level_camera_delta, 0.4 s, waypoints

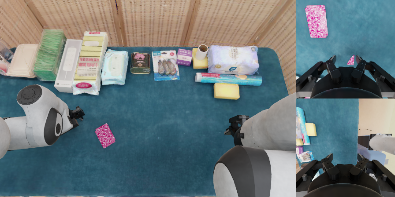R 218 544 65, -2 100 -2, -5 -3 -100, 85. L -335 834 217, 0 100 1, -85 1 -52, 72. Camera 860, -1 93 37, 100 1 0

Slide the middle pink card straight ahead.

L629484455499499500501
